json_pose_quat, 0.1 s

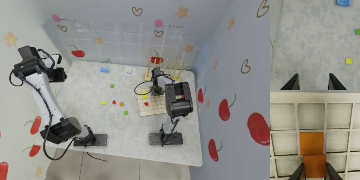R 310 -204 25, 16 -7 -98, 13 -99 9, 24. L 260 331 325, 51 1 -86, 1 -100 -1, 34. Camera -168 -46 914, 50 0 -87, -1 -100 -1
{"right": {"position": [0.310, -0.204, 0.025], "rotation": [0.041, 0.994, 0.067, 0.077], "gripper": 0.024}, "left": {"position": [0.260, 0.331, 0.325], "rotation": [0.005, -0.964, -0.004, -0.265], "gripper": 0.034}}

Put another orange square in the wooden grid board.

{"right": {"position": [0.309, -0.199, 0.023], "rotation": [0.035, 0.994, 0.070, 0.076], "gripper": 0.018}, "left": {"gripper": 0.033}}
